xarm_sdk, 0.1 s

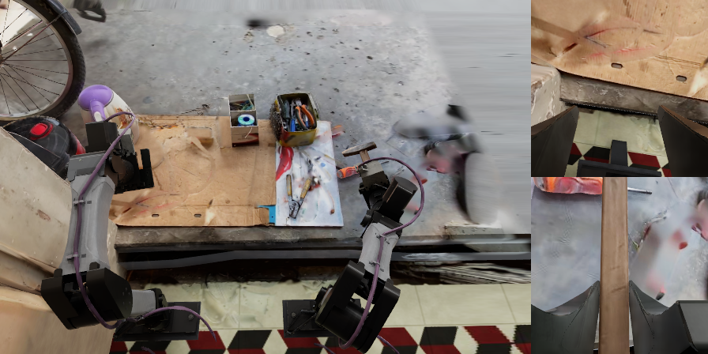R 319 -410 125, 82 -18 -54, 12 -87 48, 26. L 310 288 204, 48 9 -87, 19 -98 0, 76. Camera -105 -46 946, 51 -2 -86, -2 -100 2
right.set_servo_cartesian([319.3, -410.2, 125.3, 138.2, -44.1, 39.6])
right.set_gripper_position(253)
left.set_servo_cartesian([309.6, 287.6, 203.7, -180.0, -29.0, 10.7])
left.set_gripper_position(738)

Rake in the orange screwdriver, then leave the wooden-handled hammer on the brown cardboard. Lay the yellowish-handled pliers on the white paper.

right.set_servo_cartesian([325.0, -409.4, 150.0, 133.8, -46.8, 43.8])
right.set_gripper_position(0)
left.set_servo_cartesian([309.6, 287.7, 203.7, -179.9, -29.0, 10.6])
left.set_gripper_position(741)
